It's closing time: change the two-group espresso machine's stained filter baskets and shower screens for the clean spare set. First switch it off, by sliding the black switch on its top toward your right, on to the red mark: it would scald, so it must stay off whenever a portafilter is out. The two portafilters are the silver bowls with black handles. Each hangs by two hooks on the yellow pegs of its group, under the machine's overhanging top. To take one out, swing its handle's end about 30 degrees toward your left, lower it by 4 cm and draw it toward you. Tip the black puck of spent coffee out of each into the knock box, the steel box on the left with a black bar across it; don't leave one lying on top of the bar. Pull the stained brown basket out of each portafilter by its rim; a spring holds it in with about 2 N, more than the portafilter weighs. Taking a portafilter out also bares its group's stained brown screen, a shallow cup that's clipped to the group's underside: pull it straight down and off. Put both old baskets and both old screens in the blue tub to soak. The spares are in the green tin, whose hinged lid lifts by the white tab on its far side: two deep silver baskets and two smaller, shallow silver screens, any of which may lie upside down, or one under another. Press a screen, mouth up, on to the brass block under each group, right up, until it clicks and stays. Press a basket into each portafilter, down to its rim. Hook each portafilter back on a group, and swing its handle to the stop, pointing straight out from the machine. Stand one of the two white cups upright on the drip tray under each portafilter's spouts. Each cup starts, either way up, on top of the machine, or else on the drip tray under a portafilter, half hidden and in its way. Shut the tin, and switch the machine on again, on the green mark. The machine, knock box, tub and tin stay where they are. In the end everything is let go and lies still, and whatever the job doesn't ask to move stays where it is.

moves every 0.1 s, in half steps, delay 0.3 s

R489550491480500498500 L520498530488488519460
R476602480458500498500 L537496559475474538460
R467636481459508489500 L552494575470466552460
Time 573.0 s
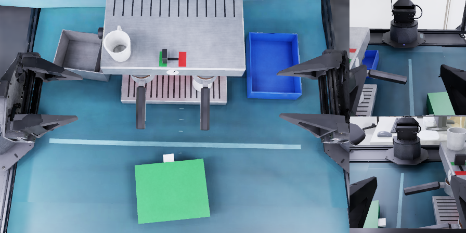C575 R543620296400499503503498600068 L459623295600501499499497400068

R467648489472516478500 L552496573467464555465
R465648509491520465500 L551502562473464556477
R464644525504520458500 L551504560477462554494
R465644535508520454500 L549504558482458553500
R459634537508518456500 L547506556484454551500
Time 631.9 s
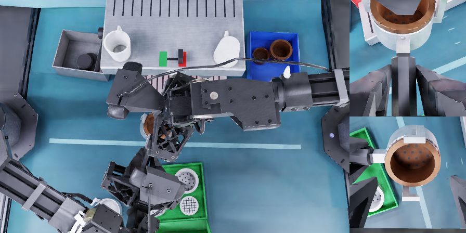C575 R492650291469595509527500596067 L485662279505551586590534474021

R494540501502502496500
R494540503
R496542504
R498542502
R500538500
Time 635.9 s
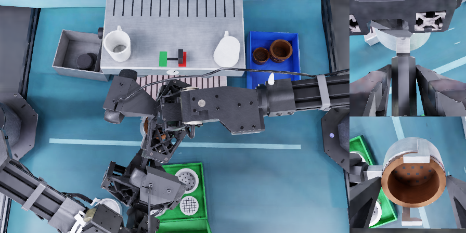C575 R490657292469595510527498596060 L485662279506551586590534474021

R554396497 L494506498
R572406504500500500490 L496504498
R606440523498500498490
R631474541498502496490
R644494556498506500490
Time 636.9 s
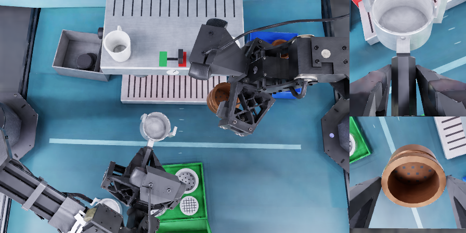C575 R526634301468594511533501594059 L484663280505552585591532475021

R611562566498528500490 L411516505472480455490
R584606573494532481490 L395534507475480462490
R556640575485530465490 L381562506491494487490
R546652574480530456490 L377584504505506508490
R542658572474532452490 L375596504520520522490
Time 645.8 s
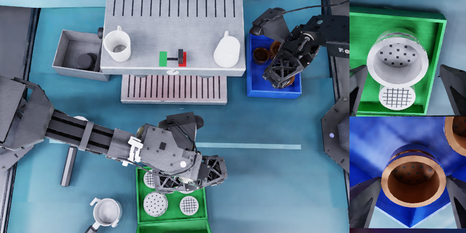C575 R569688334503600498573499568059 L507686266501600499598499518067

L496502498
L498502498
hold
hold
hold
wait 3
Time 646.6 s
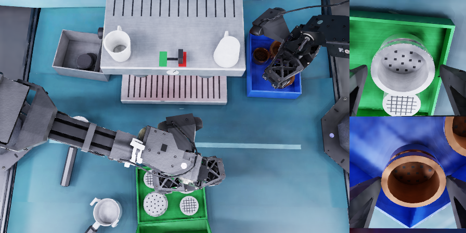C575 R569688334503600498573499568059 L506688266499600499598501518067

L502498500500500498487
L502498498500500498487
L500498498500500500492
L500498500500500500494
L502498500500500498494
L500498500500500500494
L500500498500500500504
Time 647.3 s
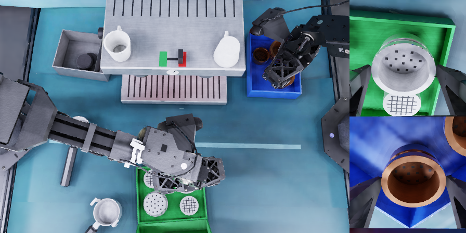C575 R569688334503600498573499568059 L506688266499600500598501518060

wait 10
R500500500500500500514 L500480500500500500490
R500500500500500500506 L500456500
L500414500
L504376504
R500454498 L462388523500482500490
R500408496 L420422541501462506490
R516406457515484493500 L383462560503448508490
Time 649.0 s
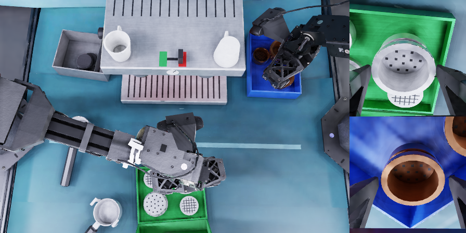C575 R569688334503600498573499568065 L505679266497600500598503518060

R531434414527470486500 L367488573505442510490
R539468391537452489500 L361504579505438508490
R543486391539442495500 L361508579505436506490
R542496409534438505500 L361510577506434504490
R537498423531438513500 L359512574504434502490
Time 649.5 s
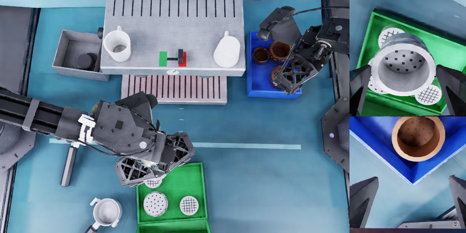C575 R573674322507599512563486577065 L482669275492600501585506552060

R529500436524440522500 L361516573502432500490
R525502442520440526500 L361518573502430496490
R514502449515440531500 L368520565501430492490
R506502454515440531500 L374522562501430490490
R477500468532452525500 L420518539501454494490
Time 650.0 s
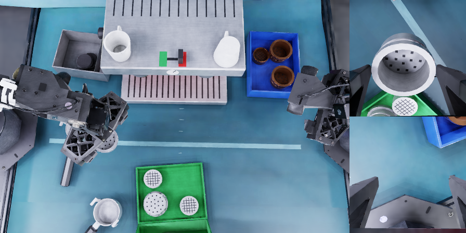C575 R579672306487594531529474592065 L456669289494600500554504584060

R456500478551466516500 L458518519500478502490
R435498490565482515500 L484516505498494506490
R424494500571492520500 L490516505499496508490
R410488498563498533500 L492514503499498508490
R402486496559496543500 L494514505499498506490
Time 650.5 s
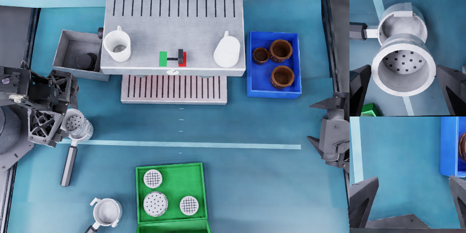C575 R575672298456581540503457590065 L439669298502600499522500598060

R388486497543498556500 L492512505499498506490
R379486502531500561500 L496508504
R368488523513512561500 L498504500
R362490543503522556500
R359490556495524556500
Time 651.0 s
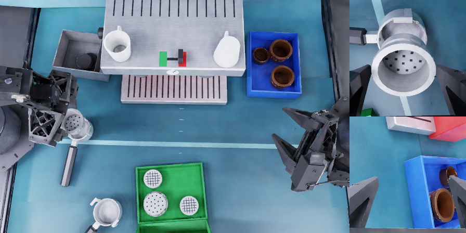C575 R552670297436539566526429566065 L438671298500600499520501598060

R360490561491520557500
R360490561489512559500
R360490561489508559500
R361488559489502561500
R361486559489498563500
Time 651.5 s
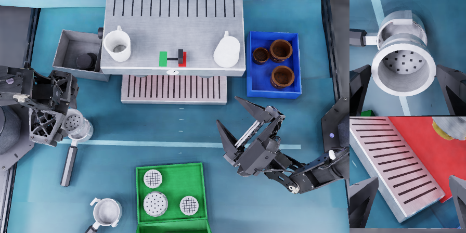C575 R522669308436515575562453563065 L437671298499600499520501598060

R361484559488492565500
R361482559488488567500
R410482541494490546500
R458480521502496522500
R488480501503498508500
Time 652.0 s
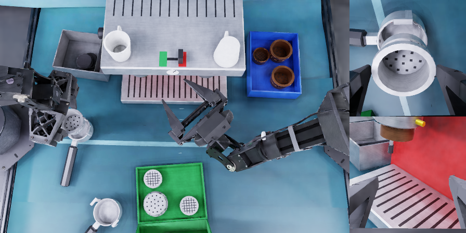C575 R491670320432494573573493568065 L437671298499600499520501598060

R496480496501498506500
R498482496501498506500
R498482498501500506500
R498484498
R498488498
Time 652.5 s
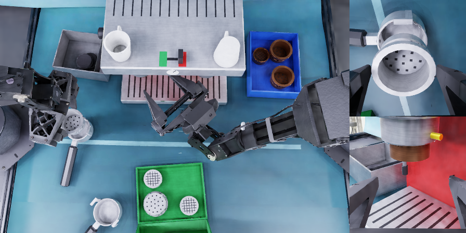C575 R486670323431489572572499569065 L437671298499600499520501598060

R498490498
R500492498
R500492498
R500492500
R498494500
R500496500
hold
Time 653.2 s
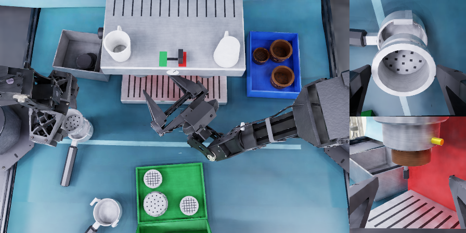C575 R486669322432487572572500569065 L437671298499600499520501598060

hold
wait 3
R483496517 L496518500
R465492535 L492536495500500504490
R454492550 L494540496
R453496562502502496500 L498534496
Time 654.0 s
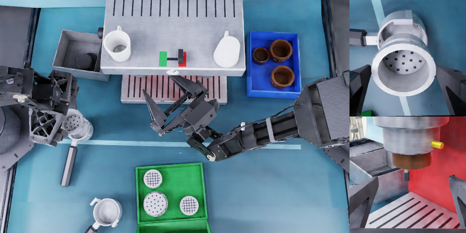C575 R486668322432487572572501569065 L437672298499600499520501598060

R470506546502502494500 L500528496
R486516523502500494500 L500528496
R495520508502500494500 L500518498500500498490
R496520504 L502510498
R498520504 L502524496
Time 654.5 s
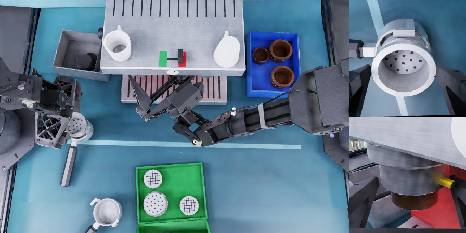C575 R478663331432485572572502569065 L437679298498600499521501598060

R500520504501500494500 L500544498
R500514504500500496460 L498536498
R500508504500500498460 L498520498
R500504504500500498460 L496506498
R500504500500500498460 L496506498
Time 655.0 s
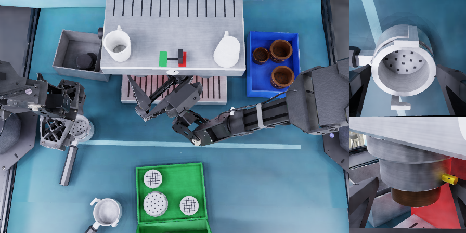C575 R477665330431486571572501569052 L438685298499600499521501598060

R500502500500500500460 L496506498
R500504498500500500460 L496506498
R500518502498500498490 L496506498
R500532500496500496490 L496506498
R498548500 L496506498
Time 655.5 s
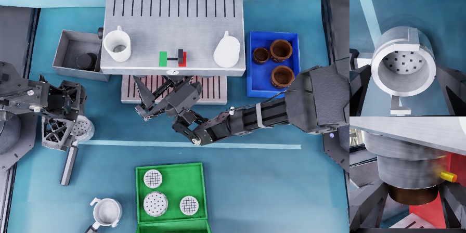C575 R478666331432486572572500569043 L438685298499600499521501598060

R500552500 L496506498
R500532502 L494506498
R500508500 L496506498
R533498467 L496506498
R566504431 L494506498
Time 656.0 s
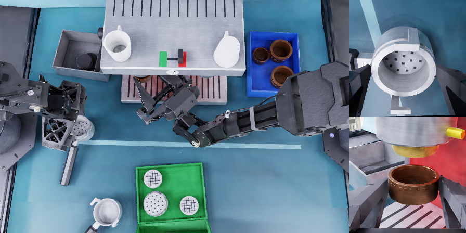C575 R477676331431490572572498569043 L438685298499600499521501598060

R602500412499496494490 L496506498
R618482414499492486490 L494506498
R635466441502488478490 L494506498
R650466464503486470490 L494506498
R656466477501484468490 L494506498
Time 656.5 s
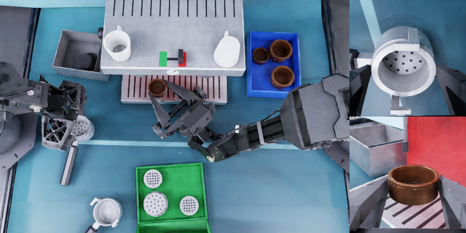C575 R491678319429494570570494571043 L438685298499600499521501598060

R658470477499480466490 L494506498
R642480502488482457490 L496506498
R626490527476486448490 L496506498
R606498551468490447490 L494506498
R595506562466494451490 L496506498
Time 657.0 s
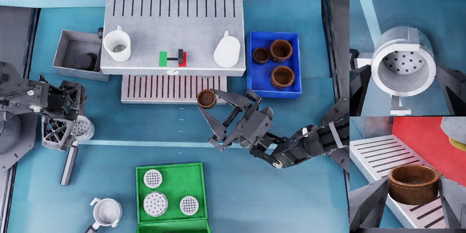C575 R522671312421514560556478580043 L438685298499600499521501598060

R587510564465494459490 L494506498
R581512559467492463490 L494506498
R577522559467490463490 L494506498
R573532558465490463490 L494506498
R562548555458488468490 L496506498
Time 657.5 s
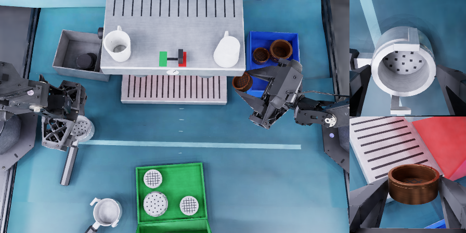C575 R539670324428550548544479587043 L438685298500600499521501598060

R550560552454486470490 L496506498
R529570533463490481490 L494506498
R515574515477496490490 L494506498
R500566502486500499490 L494506498
R500564498490506499490 L494506498
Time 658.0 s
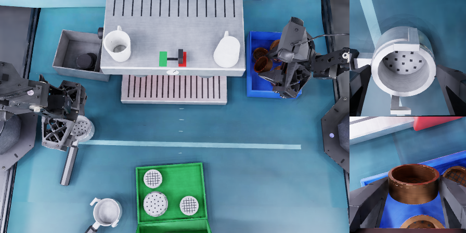C575 R554680337442578523530495595043 L438685298500600499521501598060

R504546494490508499490 L496506498
R507530493490510499490 L496506498
R507518491490506499490 L494506498
R507514491492504499490 L496506498
R507514491494502499490 L494506498
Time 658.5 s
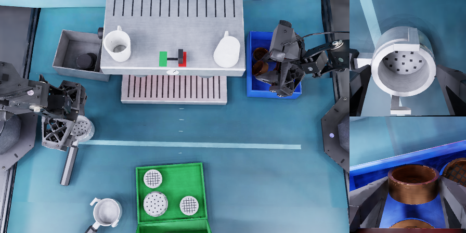C575 R554689338442579520528497596043 L438685298500600499521501598060

R507512491494504499490 L496506498
R505510492 L496506498
R502506494 L494506498
R502504496 L494506498
L494506498
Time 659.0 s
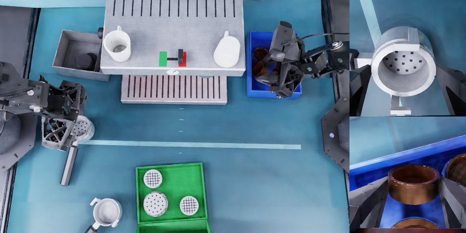C575 R554690337443580519530499595043 L438685298500600499521501598060

L494506498
L496506498
L494506498
R498498500500498500514 L494506498500500500514
R500500500500498500509 L494506498500500500509
R500500500500500500507 L496506498500500500506
L498502498
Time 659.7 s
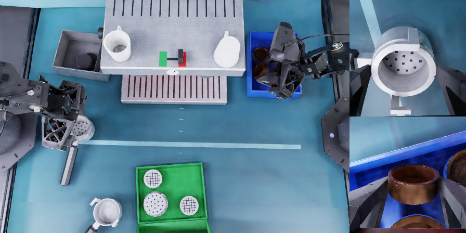C575 R555691337443580518530500595043 L438685298500600499521501598061

hold
hold
hold
hold
R506480497 L502454500
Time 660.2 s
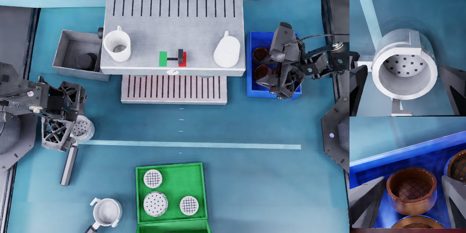C575 R555691337443580518530500595051 L437686298500600499520501598066

R514460495 L502410500
R517436491504498502517 L506422501
R517426485508494503517 L508456501
R487430445517484511510 L508482501
R458438408524474520500 L510488501
R432448376524468524500 L510490501
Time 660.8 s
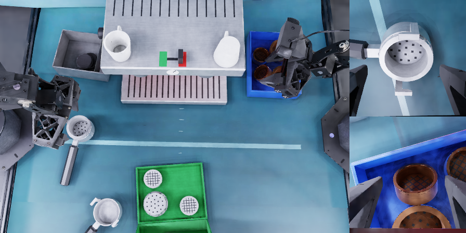C575 R556684335442579518531502595062 L436676298498600499520501598066

R427452371518470524500 L510492501
R424462373514474519500 L508494499
R422466381510478519500 L504496500
R446476423507488509500
R434484428508500501500
